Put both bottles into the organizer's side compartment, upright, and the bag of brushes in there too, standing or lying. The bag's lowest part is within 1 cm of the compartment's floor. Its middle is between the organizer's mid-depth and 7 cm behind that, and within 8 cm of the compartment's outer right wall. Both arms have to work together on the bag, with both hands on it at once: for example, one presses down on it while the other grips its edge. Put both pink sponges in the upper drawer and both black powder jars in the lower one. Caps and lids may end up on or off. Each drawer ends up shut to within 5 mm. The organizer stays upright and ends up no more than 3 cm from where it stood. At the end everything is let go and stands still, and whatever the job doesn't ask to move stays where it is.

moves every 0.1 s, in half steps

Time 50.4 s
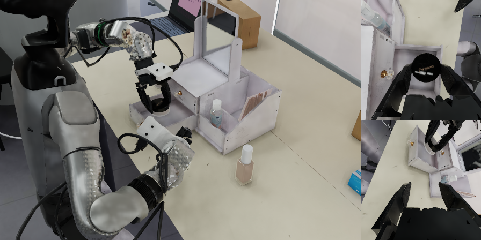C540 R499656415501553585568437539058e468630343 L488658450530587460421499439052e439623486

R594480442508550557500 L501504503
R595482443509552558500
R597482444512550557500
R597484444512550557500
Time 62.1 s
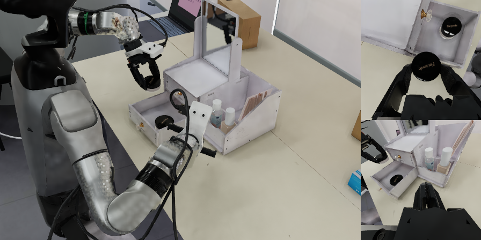C540 R511656425524543587592519465000e473638351 L481659479539587470438501422052e420617490

R372536496513498535500 L507498383497548501490
R382538515512500536500 L504502413499536502490
R390542538509500542500 L500504459501518503490
R393550548505502544500 L500504484502508501490
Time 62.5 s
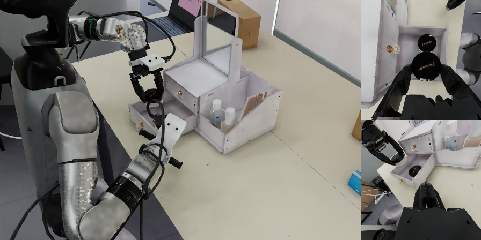C540 R490663427517540590584542465000e459643349 L482659461529586459420499440052e427619489

R408548547503500540500
R419542540501498535500
R444530522497496521500
R463520509497496514500
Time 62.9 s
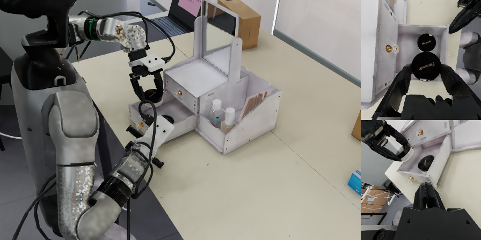C540 R481667433513540591576555465000e455648353 L482659461529587460420499440052e427619489

R474512502498496508500
R477508501499496506500
R478506502499496506500
R478504502501496507500
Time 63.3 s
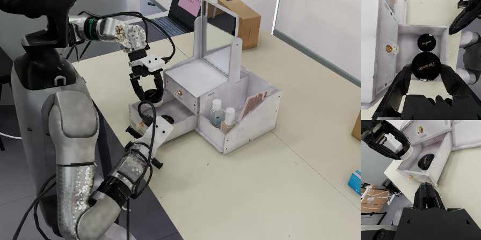C540 R480668433513541590576554465000e455648353 L482659461529587460420499440052e427619489

R478506502501496507500
R478506502499496506500
R478506502499496506500
R477506501500496509500
R477504501500496509500
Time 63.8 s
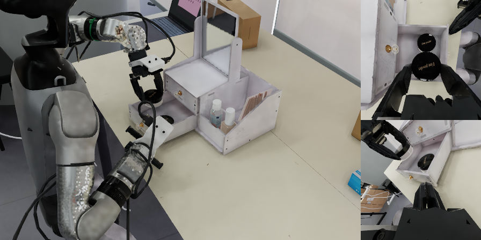C540 R480668433513541590576554465000e455648353 L482659461529587460420499440052e427619489

R478504502501496507500
R478504502499496506500
R478504502501496507500
R478504502501496507500
R478504502501496507500
R478504502501496507500
R478504502501496507500
R478504502501496507500
R478504502501496507500
R478504502501496507500
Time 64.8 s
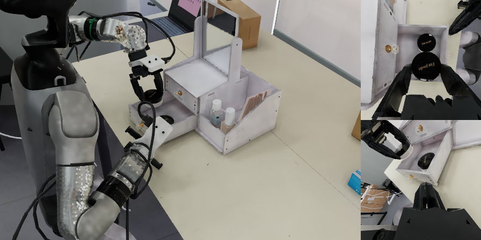C540 R480669433512541590576555465000e455648353 L482659461529587460420499440052e427619489

R483502502500496504500
R488500500
R491500500
R493500501
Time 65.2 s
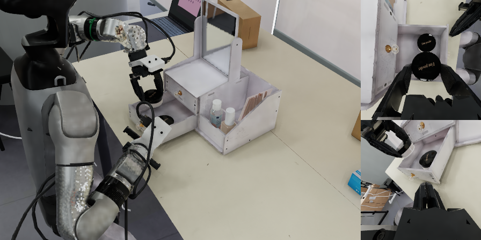C540 R478669433511541590575556466000e454648353 L482659461529587460420499440052e427619489

R495500502
R496500500
R496500500
L497516501501500503490
L497532501503500504490
L498544504
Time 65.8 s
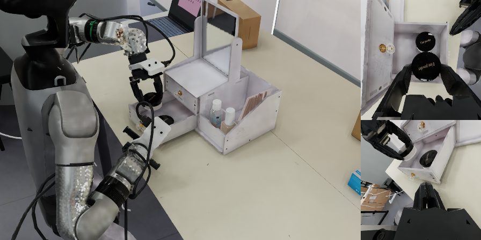C540 R478669433511541590575556466000e454648353 L482662461528587459419498441052e427621489

L500546504
L500544504
L501542503
L501526503
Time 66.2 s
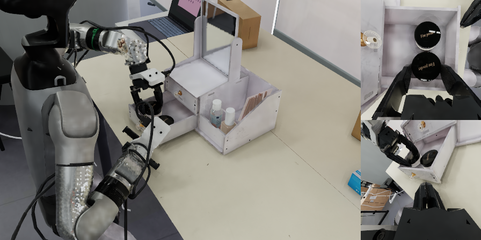C540 R478669433510541591575556466000e454648353 L481670461527587460420498441052e427624489

L501512503
L501504503502498501514
L501502503502498501508
hold
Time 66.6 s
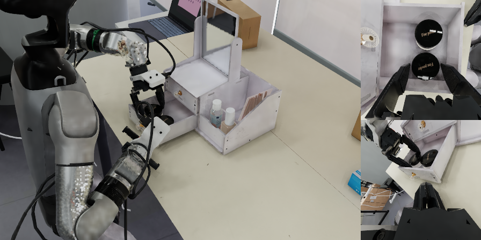C540 R478669433510541591575556466000e454648353 L482670461528588460420498440061e427624488

hold
hold
hold
hold
hold
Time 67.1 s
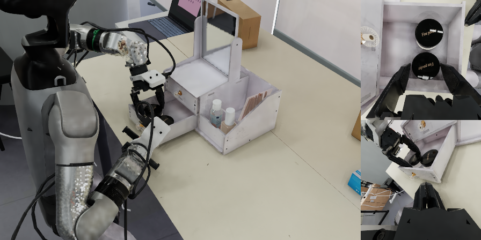C540 R478669433510541591575556466000e454648353 L482670461528588461420499440060e427624489

hold
L498472499
L500444500
L480434523501500503500
L460442547502498505500
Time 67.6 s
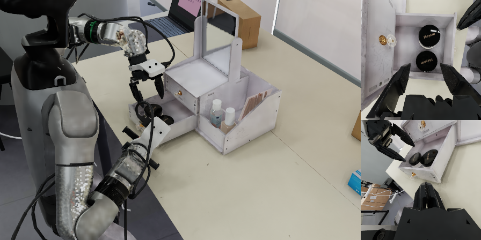C540 R478669433510541590575556466000e454649353 L480662465528589464421500439060e425619489

R514502512499506497500 L440466572505496507500
R529502523500510496500 L434484578508498507500
R550502537500510496500 L443496567506498506500
R566508541496506498500 L461496554505498503500
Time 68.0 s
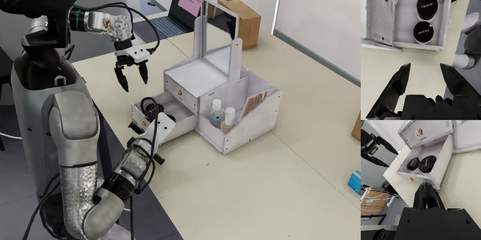C540 R483668438515540590576554464000e458651358 L469660478524592468423498437060e414611490

R577508547 L482496529
R580510546 L492496514
R578510545 L497498505
R574508543 L497498505
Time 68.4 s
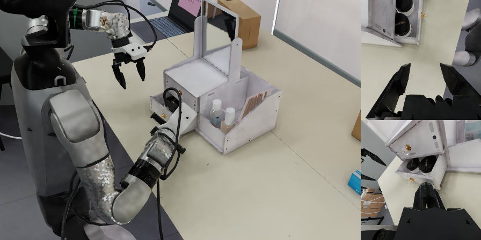C540 R496669448515541590576554463000e469653368 L467659480524592469422499437060e412610489

R558506532 L497500505
R545506522 L497500505
R534504517 L499500506
R533500518 L499500506
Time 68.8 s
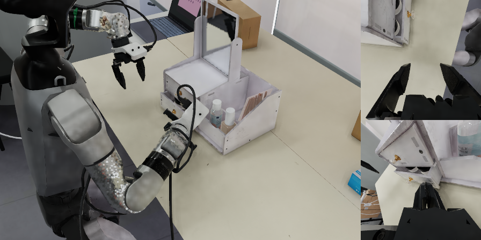C540 R502670451514542590574555462000e475652373 L467659480524592469422499437060e412610489

R533496518 L497500505
R533494518
R525494514
R517494507
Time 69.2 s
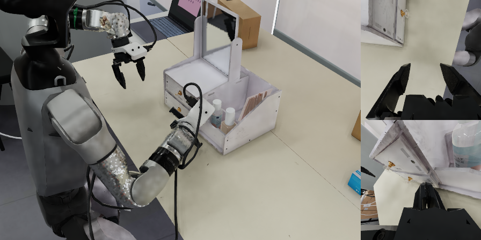C540 R506671454514543589574555462000e477651376 L467659480524592469423499437060e412610489

R511492506
R511490506
R490488490
R468486475
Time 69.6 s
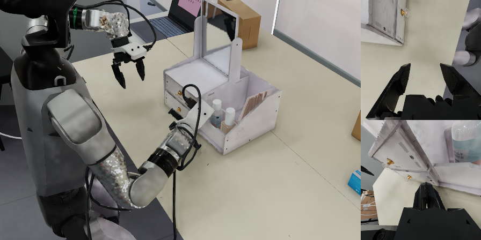C540 R504672452514544589574555461000e476652374 L467659481524592469423499436060e412610489

R455462457507498495540
R456438451513494493540
R465436456516496493540
R471442466515498494529
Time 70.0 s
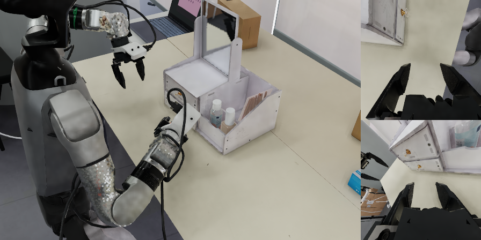C540 R496665443513540591575556465050e469652365 L467659481524592469423499436060e412610489

R488460484509500496515
R500476496506500497505
R506490501
R508492502
